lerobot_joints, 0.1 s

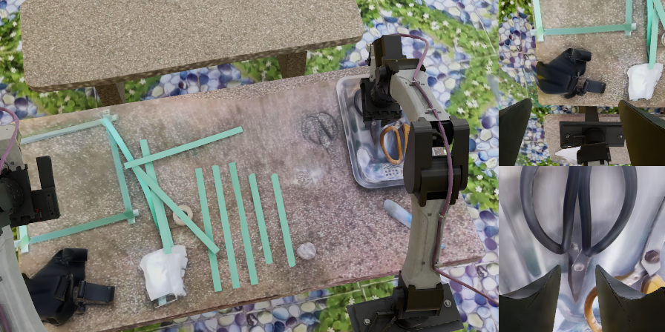R joints -9 129 100 -48 0 1, 447 -380 18, 23 -4 -97, -18 -98 0, 35. L joints 10 85 110 -87 4 10, 274 352 312, 47 1 -88, -2 -100 -2, 87. Camera -106 49 1212, 39 -8 -92, -21 -98 0
{"right_j1.pos": -8.7, "right_j2.pos": 129.3, "right_j3.pos": 100.5, "right_j4.pos": -47.8, "right_j5.pos": 0.4, "right_j6.pos": 1.4, "right_grip.pos": 40, "left_j1.pos": 10.0, "left_j2.pos": 85.0, "left_j3.pos": 109.9, "left_j4.pos": -87.2, "left_j5.pos": 4.2, "left_j6.pos": 10.4, "left_grip.pos": 100}

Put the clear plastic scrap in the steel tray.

{"right_j1.pos": -8.7, "right_j2.pos": 128.6, "right_j3.pos": 100.8, "right_j4.pos": -48.7, "right_j5.pos": -0.3, "right_j6.pos": 1.0, "right_grip.pos": 41, "left_j1.pos": 10.0, "left_j2.pos": 85.0, "left_j3.pos": 109.9, "left_j4.pos": -87.2, "left_j5.pos": 4.2, "left_j6.pos": 10.4, "left_grip.pos": 100}
